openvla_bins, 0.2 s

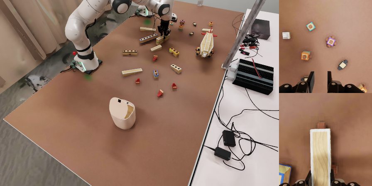R 221 -528 1428, 0 61 79, 71 56 -43, 32. L 460 -924 1396, 4 62 78, 71 -56 42, 26. Camera 848, -3 -62 -78

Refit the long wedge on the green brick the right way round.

128 127 127 128 128 128 1 123 125 132 128 129 129 142
